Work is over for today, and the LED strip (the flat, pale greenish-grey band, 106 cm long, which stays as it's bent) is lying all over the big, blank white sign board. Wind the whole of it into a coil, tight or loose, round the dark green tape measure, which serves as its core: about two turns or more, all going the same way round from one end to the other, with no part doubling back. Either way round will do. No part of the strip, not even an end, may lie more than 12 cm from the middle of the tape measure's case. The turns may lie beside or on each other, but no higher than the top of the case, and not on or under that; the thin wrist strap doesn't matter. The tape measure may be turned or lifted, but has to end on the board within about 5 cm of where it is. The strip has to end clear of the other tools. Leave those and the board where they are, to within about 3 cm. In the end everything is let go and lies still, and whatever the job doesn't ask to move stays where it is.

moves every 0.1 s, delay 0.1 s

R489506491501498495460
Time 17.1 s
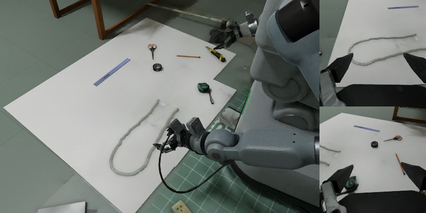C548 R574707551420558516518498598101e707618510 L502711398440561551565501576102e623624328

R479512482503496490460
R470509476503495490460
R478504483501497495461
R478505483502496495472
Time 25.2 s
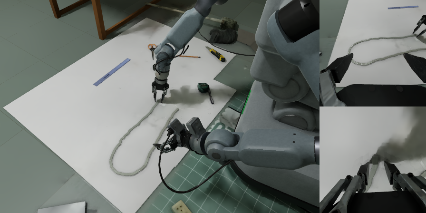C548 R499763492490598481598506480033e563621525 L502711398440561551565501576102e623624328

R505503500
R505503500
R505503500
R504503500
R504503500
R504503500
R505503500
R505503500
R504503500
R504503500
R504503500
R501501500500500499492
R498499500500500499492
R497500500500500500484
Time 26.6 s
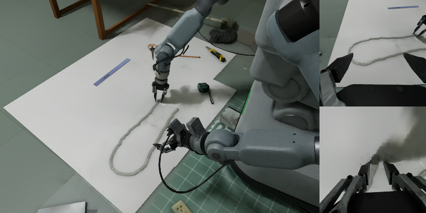C548 R499763492491598481598505480029e564622526 L502711398440561551565501576102e623624328

R498501500500500500484
R500501500500500500485
R500500499500500500489e504505502
R500500500500500500491e504505502
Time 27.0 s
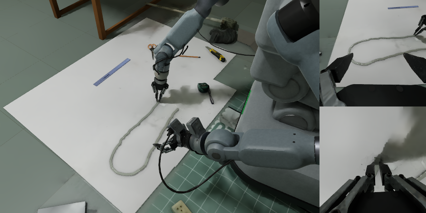C548 R499763492491598482598505480009e564622525 L502711398440561551565501576102e623624328

R501500499499500500494
R500500500500500500494
R500500501500500500495
hold
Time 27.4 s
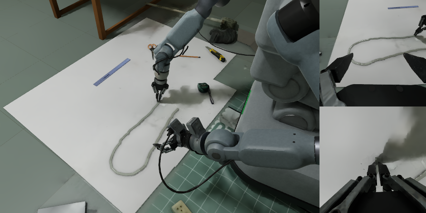C548 R499763491491598481598505480006e565623526 L502711398440561551565501576102e623624328

R502494515
R505489528501500500494
R504487532
R503490530502499499494
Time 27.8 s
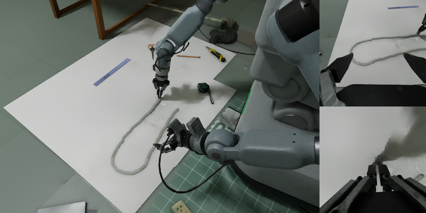C548 R500760501491598482598505479006e566620531 L502711398440561551565501576102e623624328

R505494531503499498494
R504495538505500498494
R502497529504500499494
R501497527504500499494
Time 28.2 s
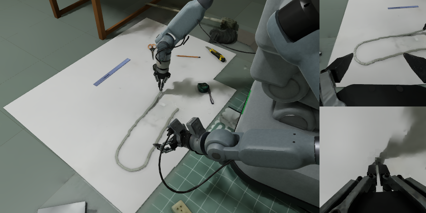C548 R502758511494599486598503480006e567617535 L502711398440561551565501576102e623624328

R503497531504500498494
R503497541505500498494
R501497531504500499494
R503497528503500499494
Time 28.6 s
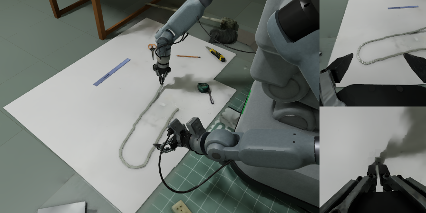C548 R504758523496600491598502481006e568616537 L502711398440561551565501576102e623624328

R505496532502500499494
R506495541503501499494
R503496531503501500494
R504495526502503500494
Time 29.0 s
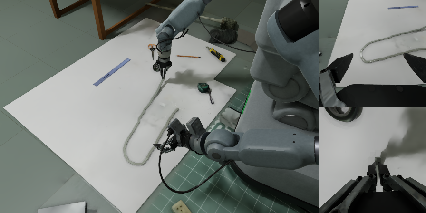C548 R506757535498600494598501480006e569615539 L502711398440561551565501576102e623624328

R507495530501504499494
R509494539501505499494
R504495528501504500494
R506495526501505500494
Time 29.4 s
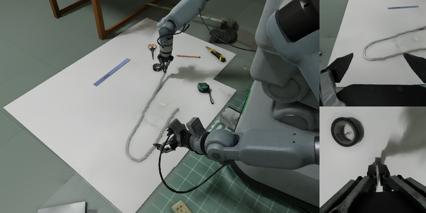C548 R509755548499600496597500474006e572614543 L502711398440561551565501576102e623624328

R509495528501507500494
R513493537502509499494
R507494525501506500494
R507494523501506500494
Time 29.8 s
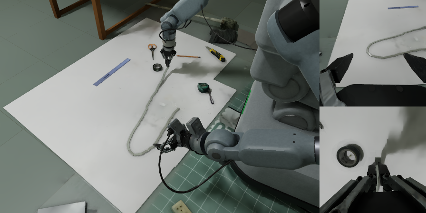C548 R513754558500600497594499466006e575613547 L502711398440561551565501576102e623624328

R512494526500508500494
R516493534501510500494
R510494524501507500494
R510493520501507500494
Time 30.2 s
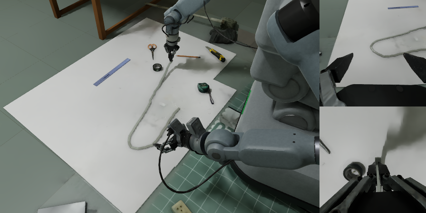C548 R519751570500600499589500455006e580611552 L502711398440561551565501576102e623624328

R514492522500508500494
R520491532501509500494
R513494522501507500494
R513492516501507501494
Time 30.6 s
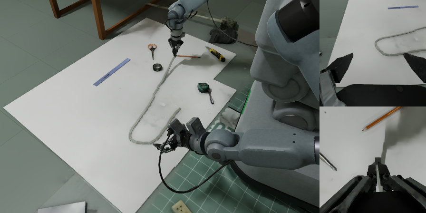C548 R526749580501600500584500445006e585608557 L502711398440561551565501576102e623624328

R516489518501509502494
R523487527502511502494
R514491517501507501494
R513491511501508502494
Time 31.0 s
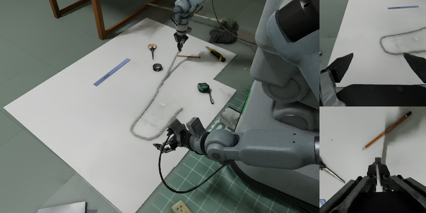C548 R533746588499600502577502436006e592604562 L502711398440561551565501576102e623624328

R518488514501511503494
R526486522502513503494
R525489518501513503494
R520493510500512502494
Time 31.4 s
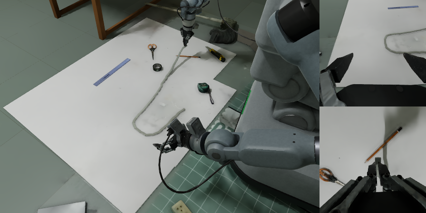C548 R543741596496600505563506423006e602600568 L502711398440561551565501576102e623624328

R517495508500510502494
R511495506500507502494
R511498504500507501494
R508499502500507501494
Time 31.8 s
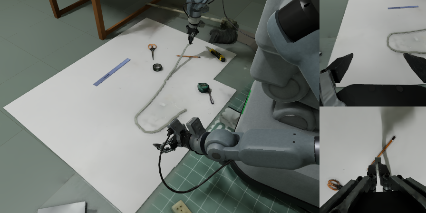C548 R549740599495600506554507416006e609598571 L502711398440561551565501576102e623624328

R508501501499506501494
R508501501499504500494
R507501501500504500494
R506500501500504501494
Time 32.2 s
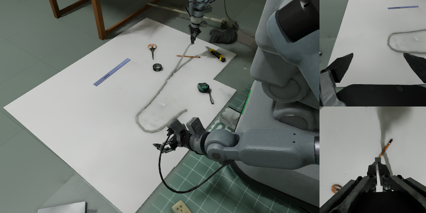C548 R552740600495600505548507412006e612598572 L502711398440561551565501576102e623624328

R507501501499504501494
R507501501500504500494
R503500501
hold
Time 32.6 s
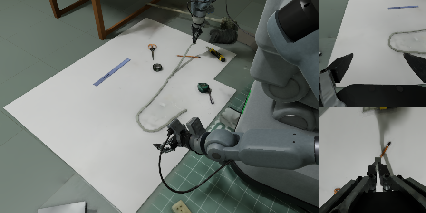C548 R555740600495600505543507410006e614598572 L502711398440561551565501576102e623624328

hold
hold
hold
hold
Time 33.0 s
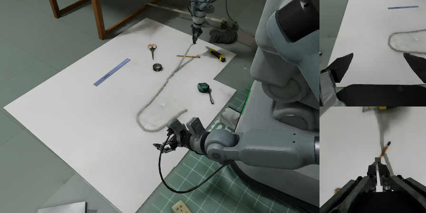C548 R555740600495600505543507410006e615598572 L502711398440561551565501576102e623624328

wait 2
R512504496498509500494
R523508492497517500494
R528512486497519499494
R525513479496518500494
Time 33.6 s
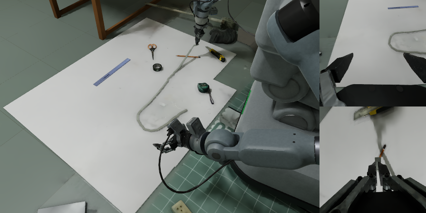C548 R561742598496600504527505404006e619599573 L502711398440561551565501576102e623624328

R520513472496518500494
R520514470496519499494
R510509479497510500494
R509508478497509500494e502499500
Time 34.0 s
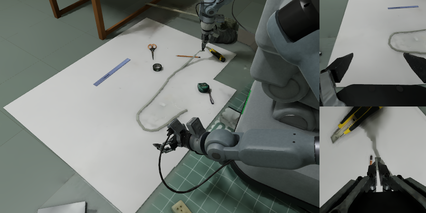C548 R569747589497600500502500400006e626601573 L502711398440561551565501576102e623624328

R511509474497515500495e504500500
R512508478498510499494
R512507477498511499494
R511506472497516500494
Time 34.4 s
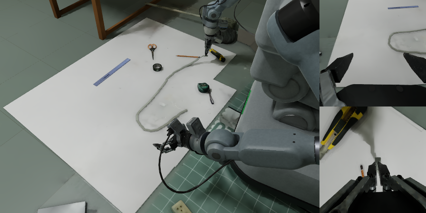C548 R573750581497600498484497401006e628602573 L502711398440561551565501576102e623624328

R510505476497510500494
R510505476498511500494e504499500
R511505472498517500494e506499500
R517507466497518499494
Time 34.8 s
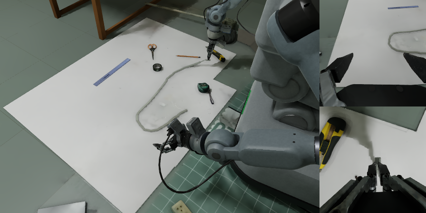C548 R577752572496600495463494407006e632603572 L502711398440561551565501576102e623624328

R517507467497518500494
R514506468497518500495
R514505468496519500495
R512505470496519500495
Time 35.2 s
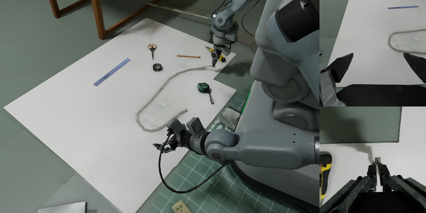C548 R584755560495600492439491421006e637604572 L502711398440561551565501576102e623624328

R513505472496518499495
R510504472497518499495
R509504473497519499495
R508504472497519498495
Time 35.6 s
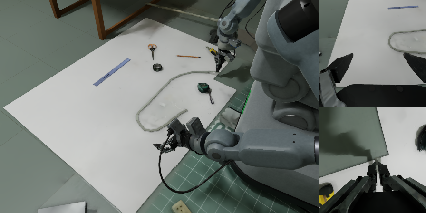C548 R589757549493599489420488442006e640606571 L502711398440561551565501576102e623624328

R507503473498519498495
R503502472498519498495
R502502471497518498495
R499502473498518498495e505512495
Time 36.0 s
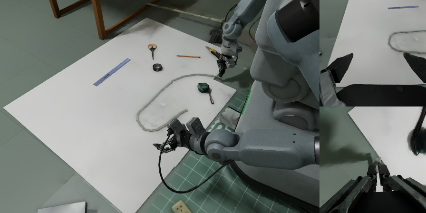C548 R592758539493599488406489468006e642608570 L502711398440561551565501576102e623624328

R498502474499519497495e505514494
R494501472498519498495
R492501472498518498495
R491501474498519498495
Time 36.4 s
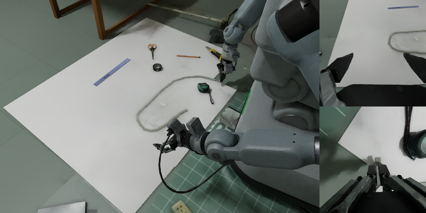C548 R591759529494599488400493496006e643613568 L502711398440561551565501576102e623624328

R490501474498519498495
R489501477499519498495
R488501477499519498494
R487501478498519498494
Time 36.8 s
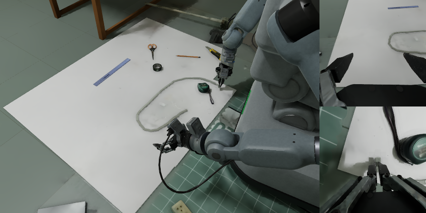C548 R588759520494599488403497524006e642619566 L502711398440561551565501576102e623624328

R486501480498518498494
R485500482499519498494
R485500483499519498494
R486500484499519498494
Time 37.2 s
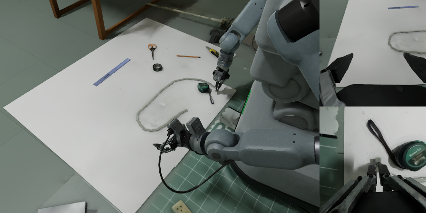C548 R584759512494599488414501550006e641624563 L502711398440561551565501576102e623624328

R486500486500519497494
R486501488500519497494
R486501496503517497494
R488501498503517497494e462494503
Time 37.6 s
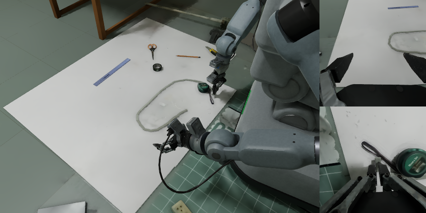C548 R578759505495599488435506576006e630626562 L502711398440561551565501576102e623624328

R488501497503517497494
R486501498503518497494
R486500497502518497494e486507494
R490500498501510499494
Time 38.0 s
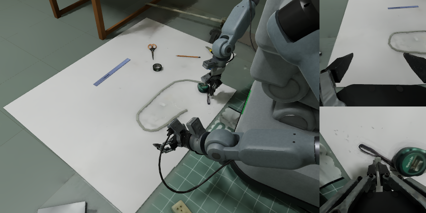C548 R575759503497600492456506589006e622626562 L502711398440561551565501576102e623624328

R489500500502509500494
R491501501502512498494e488502497
R490500498501512498494e484500498
R490500502502510499494
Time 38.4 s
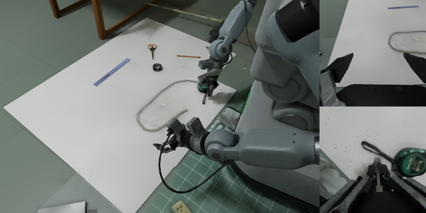C548 R570759501498600493474506596006e619628560 L502711398440561551565501576102e623624328

R492501503502510500494
R491501501501511500494
R494501500501509499494e483495500
R496500500500504500494e482492502
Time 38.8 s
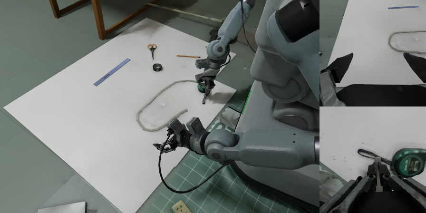C548 R568759501499600495489505599006e616629559 L502711398440561551565501576102e623624328

R497500503
R500501503
hold
hold
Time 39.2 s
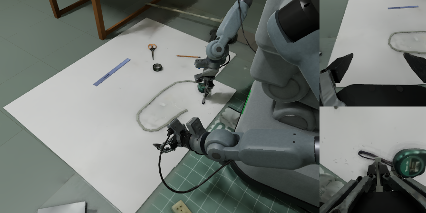C548 R567759501498600495489505599006e613627560 L502711398440561551565501576102e623624328

hold
hold
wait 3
R495500500500508499494
R489500501500516499494
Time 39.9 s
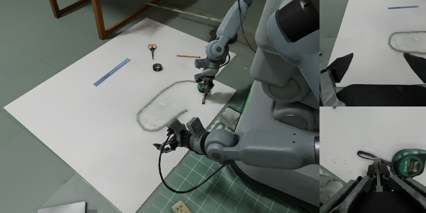C548 R567760502499600495493504600006e613627559 L502711398440561551565501576102e623624328

R485499502500520499494
R486500502500520499494e494503496
R486500502500520500494e494503497
R486500505501519499494
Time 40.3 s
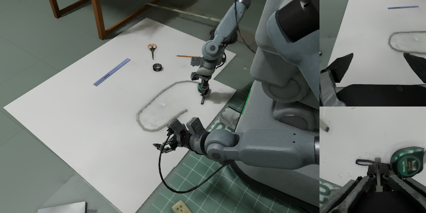C548 R562759502499600496518504598006e612629558 L502711398440561551565501576102e623624328

R487500507500520499494
R486500506500520500494
R489501507500520499494
R489501507500520499494
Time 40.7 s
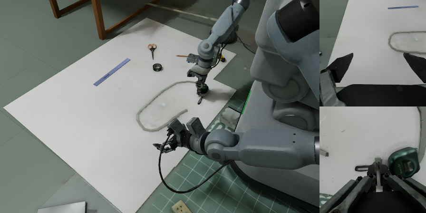C548 R557759504499600497545503589006e612631557 L502711398440561551565501576102e623624328

R489501509500520500494
R491501509500520500494e510510495
R493501510500520499494e510510494
R494501511500521499494
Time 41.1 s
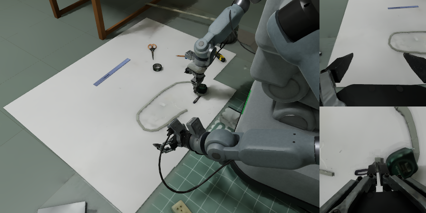C548 R553760508499600497571503570006e614634555 L502711398440561551565501576102e623624328

R494502511500519499494
R496502510501515499494
R497502508501513499494
R498501504500507499494
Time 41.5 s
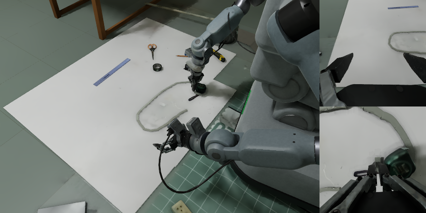C548 R550760512500600498585501552006e616636553 L502711398440561551565501576102e623624328

R499502504500506500494
R499502505500509500494
R499502507501511499494
R498502507501511499494
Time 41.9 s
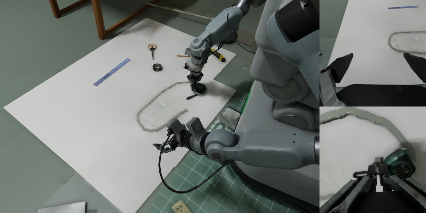C548 R550761513500600499590501544006e617637553 L502711398440561551565501576102e623624328

R499501503500506500515e505506496
R501501501500502500515e505504497
R502500499500500499512
hold
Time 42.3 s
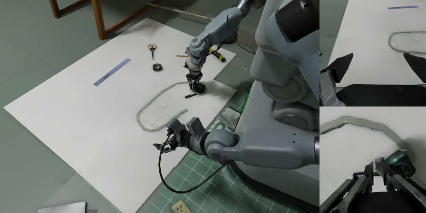C548 R549761515500600499593500538019e617639552 L502711398440561551565501576102e623624328

hold
hold
hold
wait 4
R499480498499502501500
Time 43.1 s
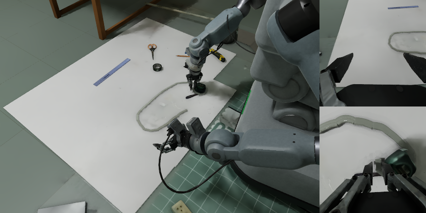C548 R549761514501600500593499538019e618638552 L502711398440561551565501576102e623624328

R498460496499504501500
R492466487498510502514
R487483477496516503513
R492494474495518502509e507515488
